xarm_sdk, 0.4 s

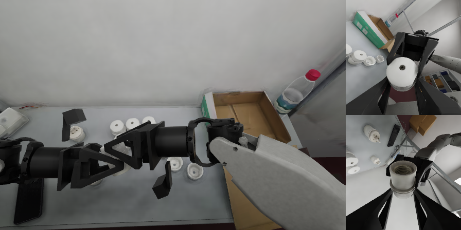R 430 -3 246, 8 97 -23, -63 23 74, 46. L 398 -6 220, 2 -99 -16, -54 -14 83, 48. Camera 291 -103 565, 54 -4 -84, -3 -100 3
right.set_servo_cartesian([429.8, -2.9, 246.3, 106.9, 39.0, -174.0])
right.set_gripper_position(436)
left.set_servo_cartesian([397.9, -6.1, 220.2, 100.8, -32.2, -4.6])
left.set_gripper_position(452)

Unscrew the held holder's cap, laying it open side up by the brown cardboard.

right.set_servo_cartesian([432.9, -4.6, 244.5, 92.8, 34.6, -175.0])
right.set_gripper_position(16)
left.set_servo_cartesian([397.9, -10.7, 222.1, 84.4, -39.3, -4.5])
left.set_gripper_position(43)
